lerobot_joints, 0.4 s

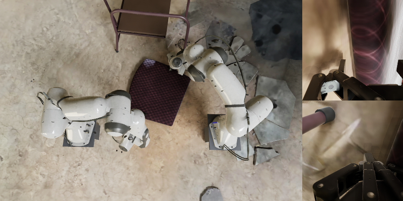R joints 39 74 -17 -85 -85 182 56, 566 -164 -221, 43 1 -90, -83 40 -39, 0. L joints -89 67 -9 -122 115 113 -96, 91 65 -214, 74 -35 -57, 51 -24 82, 89. Camera -184 -11 1222, 28 1 -96, 2 -100 -1
{"right_j1.pos": 39.3, "right_j2.pos": 74.2, "right_j3.pos": -16.8, "right_j4.pos": -85.4, "right_j5.pos": -85.5, "right_j6.pos": 181.7, "right_j7.pos": 55.7, "right_grip.pos": 0, "left_j1.pos": -89.2, "left_j2.pos": 66.7, "left_j3.pos": -9.2, "left_j4.pos": -122.2, "left_j5.pos": 114.6, "left_j6.pos": 113.5, "left_j7.pos": -96.4, "left_grip.pos": 100}

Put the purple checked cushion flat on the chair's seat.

{"right_j1.pos": 44.6, "right_j2.pos": 73.3, "right_j3.pos": -19.1, "right_j4.pos": -88.2, "right_j5.pos": -91.5, "right_j6.pos": 182.6, "right_j7.pos": 66.1, "right_grip.pos": 0, "left_j1.pos": -88.9, "left_j2.pos": 68.3, "left_j3.pos": -8.7, "left_j4.pos": -120.7, "left_j5.pos": 115.8, "left_j6.pos": 114.2, "left_j7.pos": -96.1, "left_grip.pos": 100}
